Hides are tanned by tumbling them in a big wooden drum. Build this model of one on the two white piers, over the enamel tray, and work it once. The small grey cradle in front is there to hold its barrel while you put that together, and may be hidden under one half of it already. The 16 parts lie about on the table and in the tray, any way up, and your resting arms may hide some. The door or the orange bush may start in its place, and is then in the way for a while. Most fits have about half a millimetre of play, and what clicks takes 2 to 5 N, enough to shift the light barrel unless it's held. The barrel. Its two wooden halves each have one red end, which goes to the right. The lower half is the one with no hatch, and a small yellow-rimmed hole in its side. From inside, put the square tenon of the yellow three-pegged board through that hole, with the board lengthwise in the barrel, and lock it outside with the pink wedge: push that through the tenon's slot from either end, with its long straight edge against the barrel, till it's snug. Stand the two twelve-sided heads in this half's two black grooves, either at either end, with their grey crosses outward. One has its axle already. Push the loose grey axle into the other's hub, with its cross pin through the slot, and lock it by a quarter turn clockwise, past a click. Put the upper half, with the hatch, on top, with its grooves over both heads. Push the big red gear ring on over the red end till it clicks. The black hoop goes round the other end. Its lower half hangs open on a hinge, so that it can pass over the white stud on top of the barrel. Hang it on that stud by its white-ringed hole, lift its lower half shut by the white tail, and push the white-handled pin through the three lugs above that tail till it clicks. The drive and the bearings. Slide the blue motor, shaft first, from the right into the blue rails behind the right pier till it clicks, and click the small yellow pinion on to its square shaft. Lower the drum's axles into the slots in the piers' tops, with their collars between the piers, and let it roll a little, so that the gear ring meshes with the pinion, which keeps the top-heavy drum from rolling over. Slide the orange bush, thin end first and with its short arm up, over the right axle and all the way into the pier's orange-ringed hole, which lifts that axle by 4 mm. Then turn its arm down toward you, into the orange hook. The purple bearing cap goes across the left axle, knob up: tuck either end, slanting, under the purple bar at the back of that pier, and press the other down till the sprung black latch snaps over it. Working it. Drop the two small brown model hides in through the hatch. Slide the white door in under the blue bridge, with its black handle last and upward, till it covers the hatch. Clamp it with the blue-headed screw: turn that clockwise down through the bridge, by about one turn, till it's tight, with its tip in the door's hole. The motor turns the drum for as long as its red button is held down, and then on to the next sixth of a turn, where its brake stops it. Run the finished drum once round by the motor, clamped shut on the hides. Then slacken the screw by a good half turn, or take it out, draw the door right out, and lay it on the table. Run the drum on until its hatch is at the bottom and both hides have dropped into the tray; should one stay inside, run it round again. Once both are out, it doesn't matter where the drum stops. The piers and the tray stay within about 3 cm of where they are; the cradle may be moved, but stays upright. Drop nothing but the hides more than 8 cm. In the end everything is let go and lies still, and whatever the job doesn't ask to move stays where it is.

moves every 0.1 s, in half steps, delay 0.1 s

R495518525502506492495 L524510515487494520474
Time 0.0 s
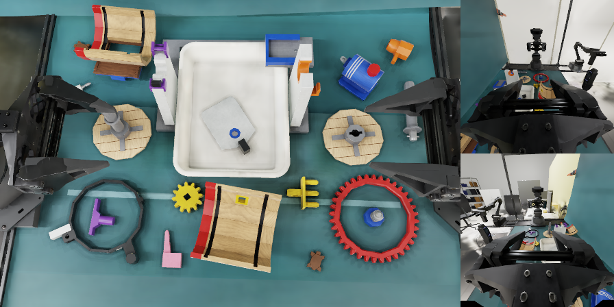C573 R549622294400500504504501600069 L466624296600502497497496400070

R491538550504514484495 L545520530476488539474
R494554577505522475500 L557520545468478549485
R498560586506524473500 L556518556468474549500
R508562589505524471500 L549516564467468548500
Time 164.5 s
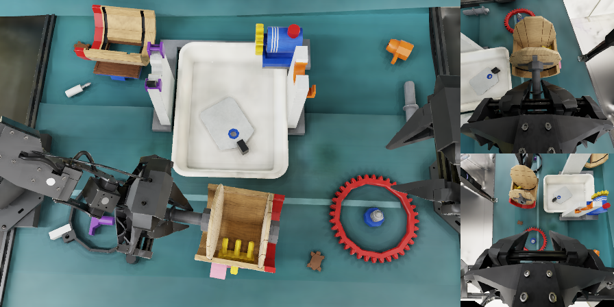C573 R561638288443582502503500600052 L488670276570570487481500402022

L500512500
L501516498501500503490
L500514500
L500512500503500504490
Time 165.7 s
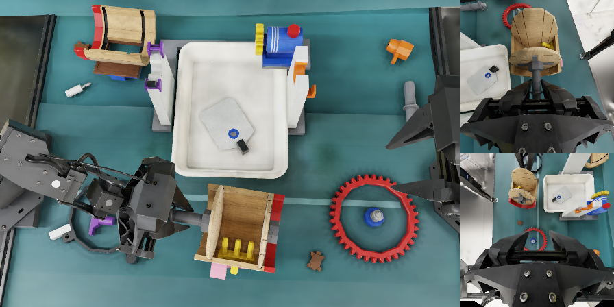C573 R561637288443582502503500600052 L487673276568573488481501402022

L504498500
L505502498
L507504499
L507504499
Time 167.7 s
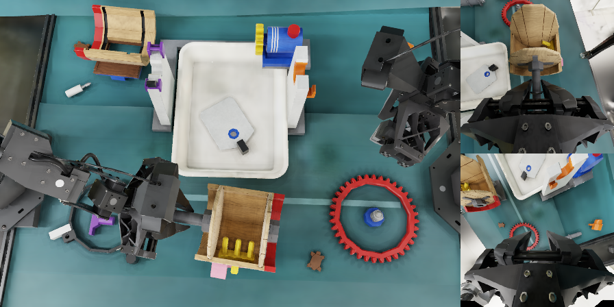C573 R564654310475596508547505588038 L488673276566574488482500402022

R543554567473554471500
R546554562472554473500
R551550556469554474500
R556548552468552475500
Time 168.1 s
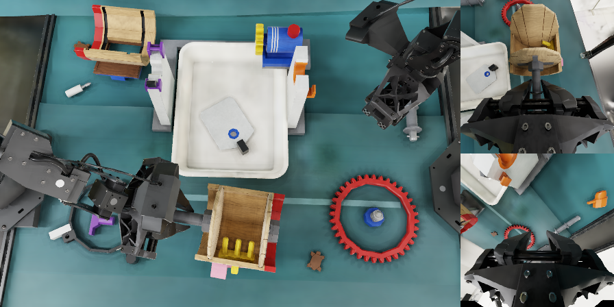C573 R571664322494600498574506567038 L488673276566574488482500402022

R559546546466552479500
R560546540465554481500
R561542534464554482500
R562540528463554484500
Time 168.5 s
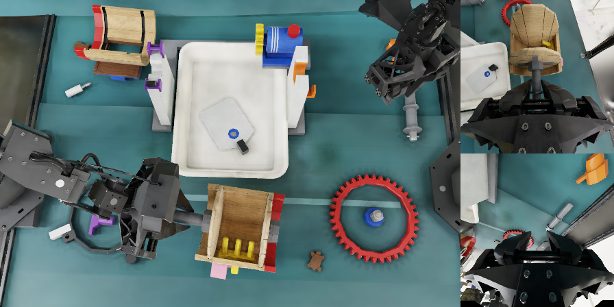C573 R582673331503598478592506539038 L488673276566574488482500402022

R564538521461554488500
R564536517460554489500
R550544500465546492500
R538554485473536494500
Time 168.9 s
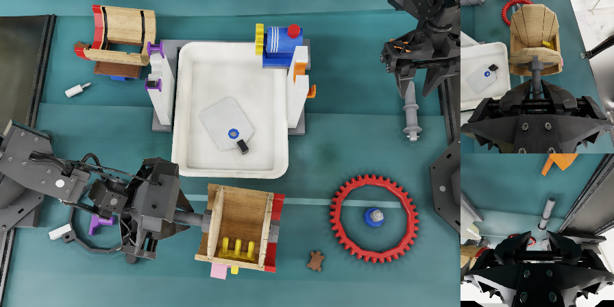C573 R593680336500590457600503506038 L488673276566574488482500402022

R519538478483520498500
R511518481489510499500
R503504481494502499500
R503500481
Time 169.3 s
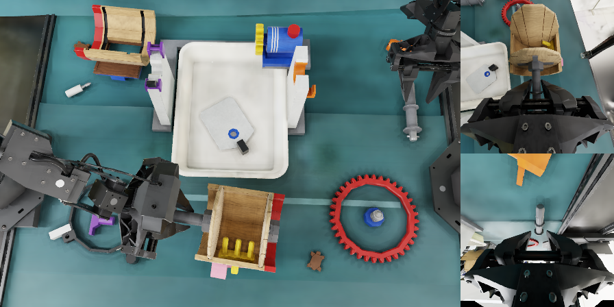C573 R596686336496587451600502494038 L488673276566574488482500402022

R502500483
R504500484
R502498488
R500498491
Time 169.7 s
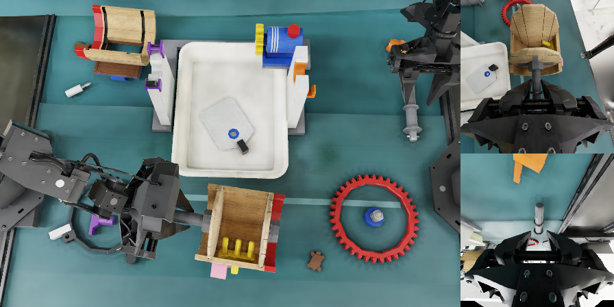C573 R597686335496586449600501494038 L488673276566574488482500402022

R500498496
hold
hold
hold
hold
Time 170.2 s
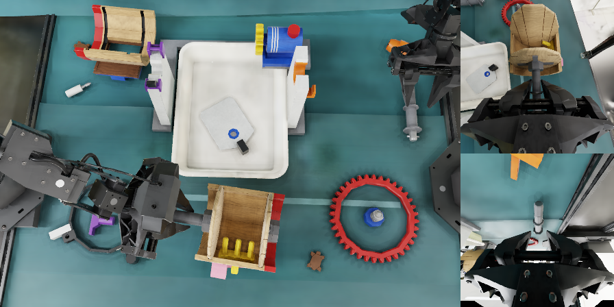C573 R597686334496586449600501494038 L488673276566574488482500402022

hold
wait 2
R499514490
R497526485
R496532482500502500500
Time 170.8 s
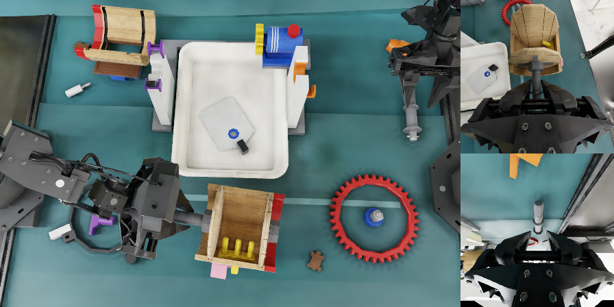C573 R597687333496586449600501494038 L488673276566574488482500402022

R495530484
R498524487
R500522488
R500522488
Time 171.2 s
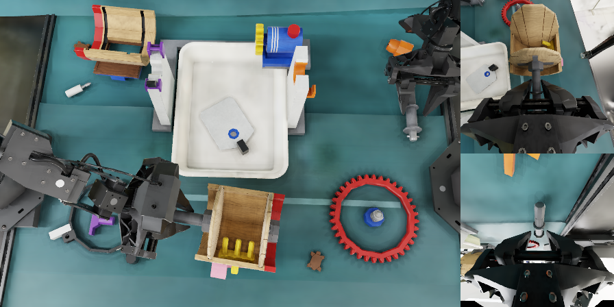C573 R596691331495586450600502492038 L488673276566574488482500402022

R501522487
R501522487
R501520487
R500518488
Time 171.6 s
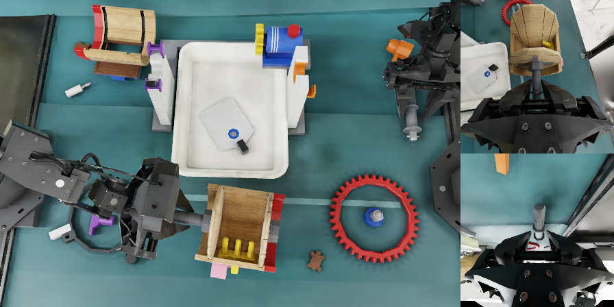C573 R596693330495586450600501492038 L488673276566574488482500402022

R500514491
R501510494
R501508494
R501508494
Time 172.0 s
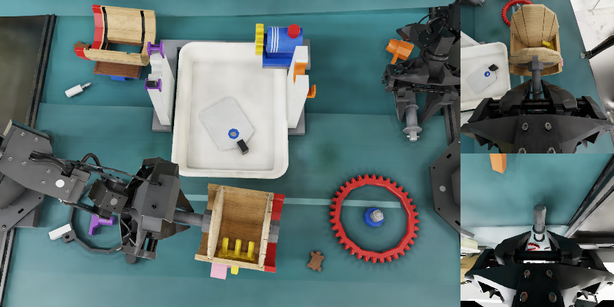C573 R596695329495586450600501492038 L488673276566574488482500402022

R501508494
R500506496
R500506496
hold
R501502498498500499471
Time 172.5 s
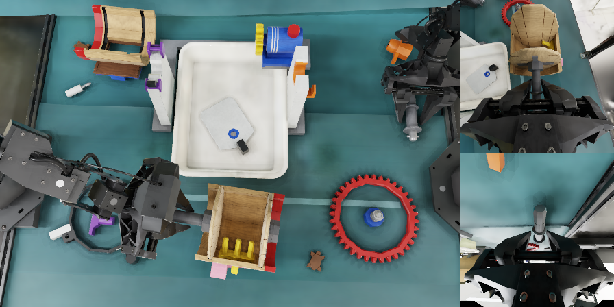C573 R596695328495586449600501493038 L488673276566574488482500402022

R500500500500500500471
R500500500500500500483
R501498503500500500491
R500500500500500500491
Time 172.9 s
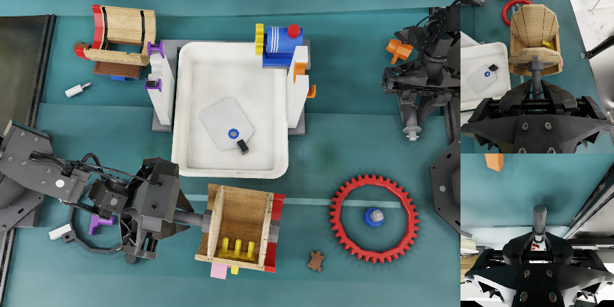C573 R596696328495586449600501493019 L488673276566574488482500402022

R499498502500500500491
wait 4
R499472502502496501490
R500446500502494501490
R497440501503470504490
R495450497502450505490
R493462496501436507490
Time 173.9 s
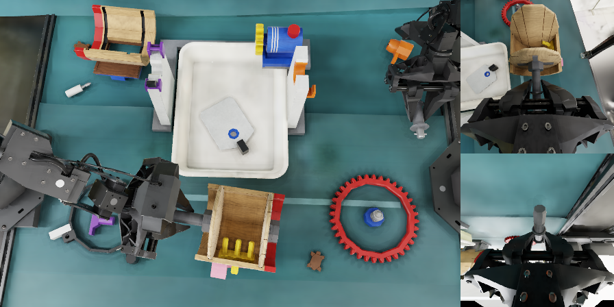C573 R596689327501585447600501503019 L488673276566574488482500402022

R492468498501434507490
R493468501499434506490
R495468502497434505490
R495466502497434505490
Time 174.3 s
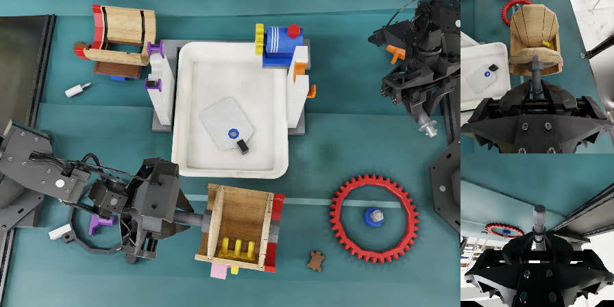C573 R596684325519583448590506543019 L488673276566574488482500402022

R494466503498432504490
R491464504496434503490
R490462506495434502490
R489460508493434501490
